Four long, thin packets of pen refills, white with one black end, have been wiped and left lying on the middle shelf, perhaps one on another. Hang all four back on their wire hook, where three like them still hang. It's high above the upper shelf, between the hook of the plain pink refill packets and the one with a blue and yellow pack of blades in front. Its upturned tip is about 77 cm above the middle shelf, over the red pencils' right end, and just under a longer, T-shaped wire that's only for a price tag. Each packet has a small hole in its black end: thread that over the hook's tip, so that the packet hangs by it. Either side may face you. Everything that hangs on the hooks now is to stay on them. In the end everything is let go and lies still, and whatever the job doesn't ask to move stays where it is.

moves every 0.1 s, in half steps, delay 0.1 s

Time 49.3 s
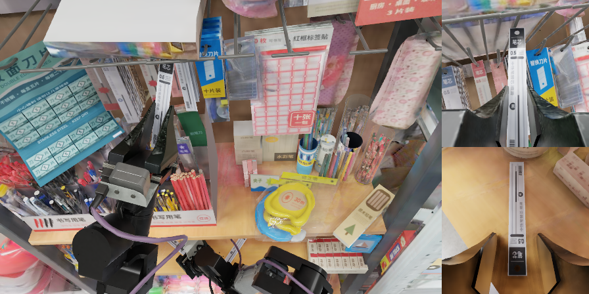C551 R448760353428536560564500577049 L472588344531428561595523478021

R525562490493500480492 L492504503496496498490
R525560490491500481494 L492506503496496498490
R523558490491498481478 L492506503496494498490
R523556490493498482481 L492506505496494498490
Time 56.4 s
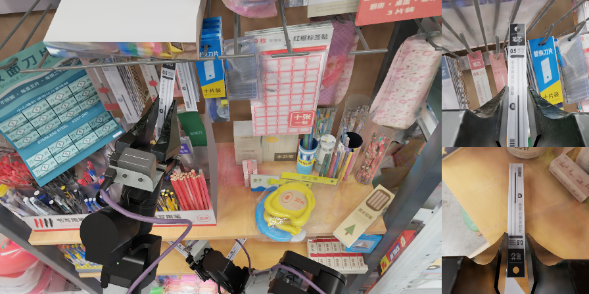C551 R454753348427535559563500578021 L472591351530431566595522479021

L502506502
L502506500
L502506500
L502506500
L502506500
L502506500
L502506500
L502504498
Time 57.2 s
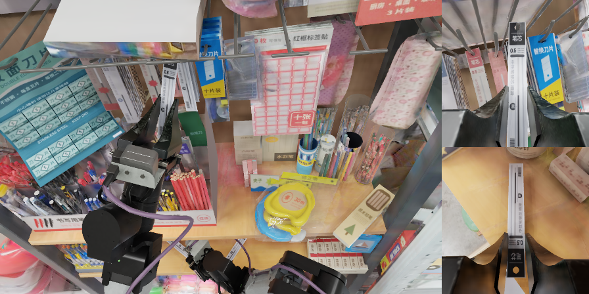C551 R454753348427535559563500578021 L473591352530432567595522479021

L502502494
L501500492
L501500492
R516498479504502496490 L501510510498500500490
R533494457505502490490 L500518528496498500490
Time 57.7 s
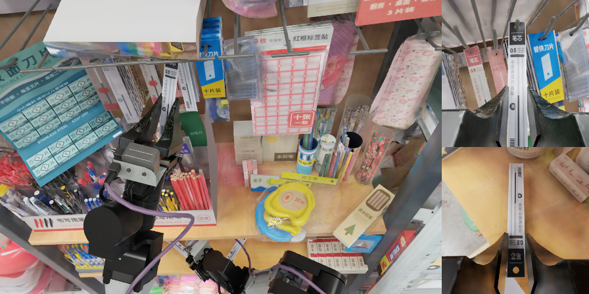C551 R454753348427535559563500577021 L473592352531432567595522479021

R555488434507502483490 L502522534498498500490
R562480421509500479490 L500516530504496500490
R574466416508496477490 L501510520508498499490
R584460416506494473490 L502510522508500499490
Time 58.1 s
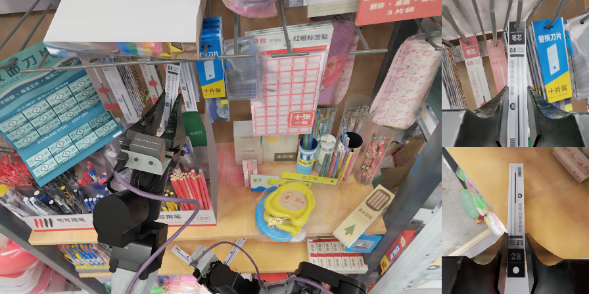C551 R462750336428539558561494579021 L473595358529433568596521480021

R585442422504490478490 L502510526508500501490
R579432424505486480490 L502510528506498502490
R571424433507480485490 L503508518
R566424437509476487490 L503508510
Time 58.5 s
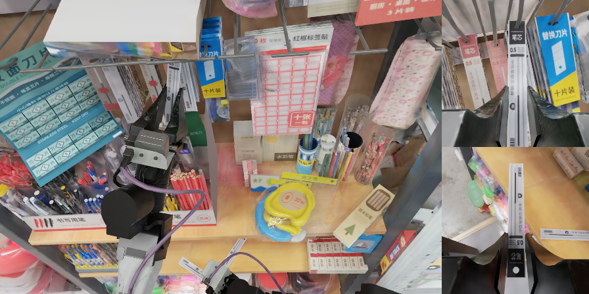C551 R473734323425538554554488583021 L473595363527430566596521482021

R558418446513472491490 L502508502500500502515
R548408448518468493490 L502508498500502502515
R549402458522466492490 L494512478502500502512
R548388466524466494490 L487508453506500500500
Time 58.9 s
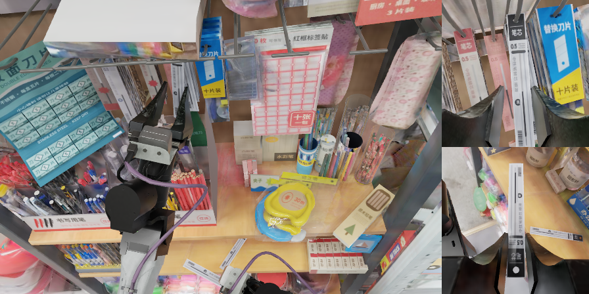C551 R483715316418530549546482587021 L473597366527431567596521482034

R557378478525466488490 L484510419504502504500
R565378485525466480490 L484504387506504506500
R574396497524468468490 L508500383503514518500
R576414498519466459490 L535508399498522530500
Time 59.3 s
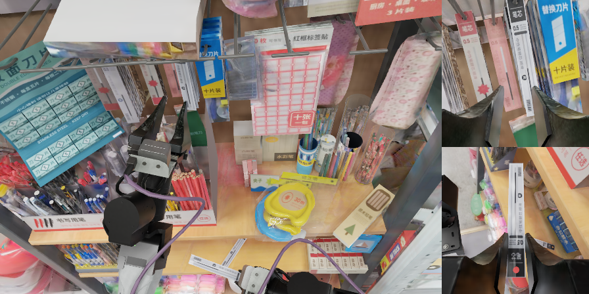C551 R493692315412523542534469589021 L471602359528434569596522482034

R569430511517466453490 L555524426491526541500
R559434516515466453490 L563534435487530545500
R543430519513464461490 L563536427487532547506
R529434518512462467490 L562530413493534547506
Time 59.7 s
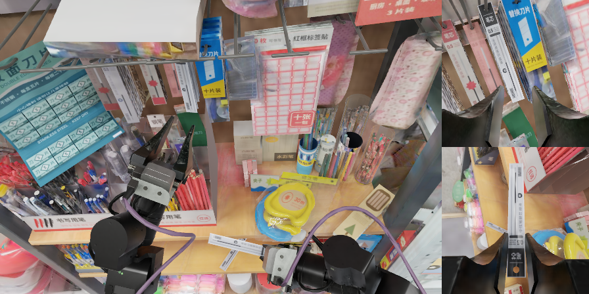C551 R507671321414530541524452585021 L477606351545444570589535471035

R521434509508460477490 L559532407495536546507
R512428497509460487490 L555534406497536546500
R503438486506464496490 L551538406497538546506
R497450482502466498490 L549540408497540544500
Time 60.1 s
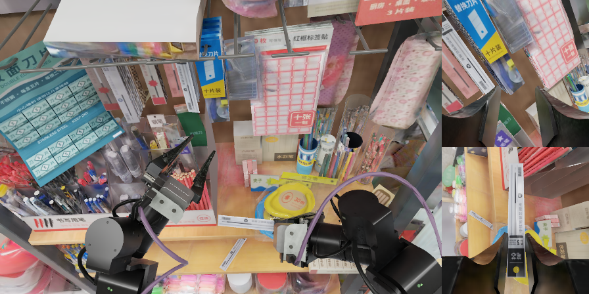C551 R513659326414535536512444582021 L484612344563459566577548457042

R491478483496474498490 L548552414493540545506
R489492485494480498490 L546558414493542545500
R488500497498490500490 L542562419491544543506
R493494515502500500490 L538568423491544543500
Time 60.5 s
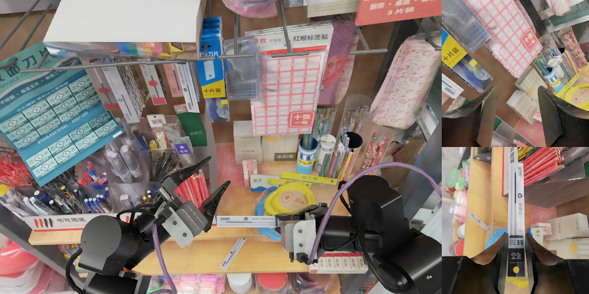C551 R513652325411535528503441581021 L491621333581479554554560441050

R491490517 L537574427489546541506
R491492517 L535576425489548539500
R493490517 L529576428491550535500
R493490517 L527572430490552531500
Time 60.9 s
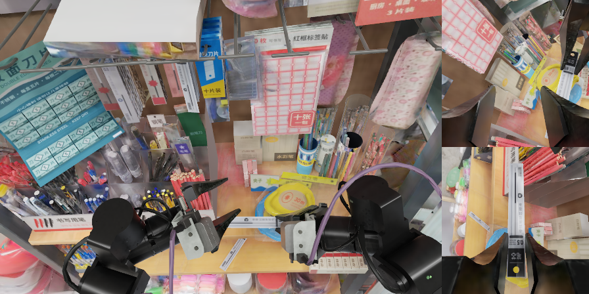C551 R513652325411535528502441581021 L495632327592502539530562428055

R493490517 L522566440492550525500
R491490517 L520556448493546521500
R491490517 L513546457497538514500
R491490515 L509534461499532508500
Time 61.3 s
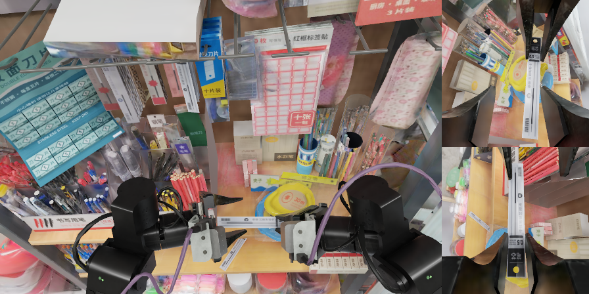C551 R513652325411535528502441581021 L499645324596519519505557418055

R491490517 L505512460504524502500
R493490517 L503496460506518498500
R493490517 L498484474512508497500
R491490517 L495482488518500499500
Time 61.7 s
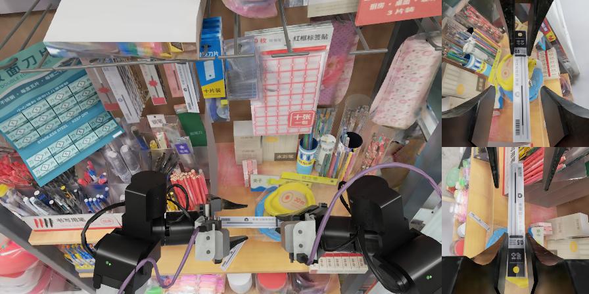C551 R513652325411535528502441581021 L499650324596524512497555417055

R491490515 L495480488516500499500
R491490515 L495480488516500497500
R491490517 L497478484514502497500
R493490517 L497478482514504495500
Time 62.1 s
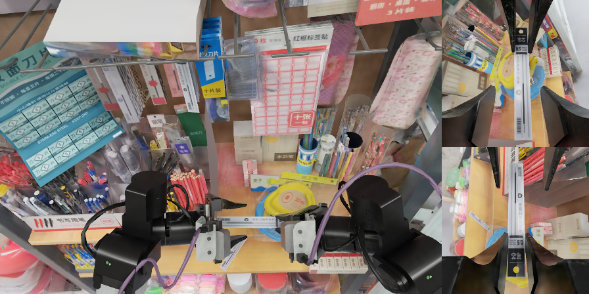C551 R513652325411535528502441581021 L499650325596525514497557418055

R493490517 L497478482514504495500
R491490517 L499478480514504495500
R491490515 L499478480512504495500
R491490515 L499478480512504495500
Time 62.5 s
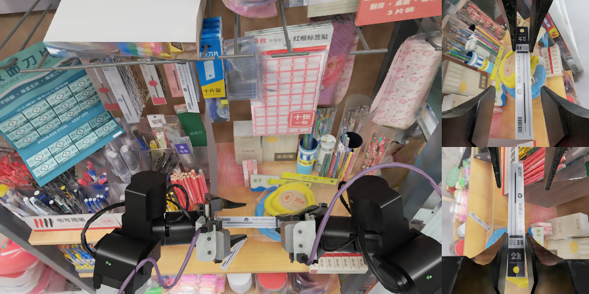C551 R514652325411535529502441581021 L499650325596525514497557418055

R491490517 L499478480512504495500
R493490517 L499478480512504495500
R493490517 L499478480512504495500
R491490517 L501480484510504495500
R491490515 L501480484510504495500
R491490515 L501480486510504495500
R491490517 L501480486510504495500
R491490517 L501480486510504495500
R493490517 L501480486510504495500
R493490517 L499480486510504495500
R491490517 L501480486510504495500
R491490515 L501482486510504495500
R491490515 L501482486510504495500
R491490517 L501482486510504495500
R491490515 L501482488508504495500
R491490515 L501484490508504495500
R491490517 L501484490508504495500
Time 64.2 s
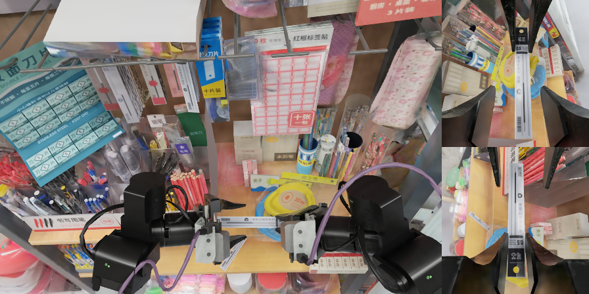C551 R514652325411535529502441581021 L499650324596525514497558419055

R493490517 L501484488508504495500
R493490517 L501484490508504495500
R491490515 L501484490508504495500
R491490515 L501484490508504495500
R491490515 L501484490508504495500
R493490517 L501484490508504495500
R491490515 L501484490508504495500
R491490515 L501486492506504498500
R491490515 L502490494
R493490517 L502494498
